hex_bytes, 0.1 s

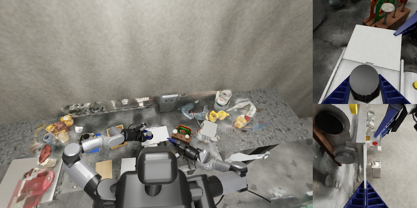R 75 1064 499, -86 5 51, -6 -100 0, 3. L -68 1038 527, 75 56 34, 42 0 -91, 46. Camera 1155, -1 78 62, 100 1 0

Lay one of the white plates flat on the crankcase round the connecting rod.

8387FE8397F97F9809FFF80080080080080080090F
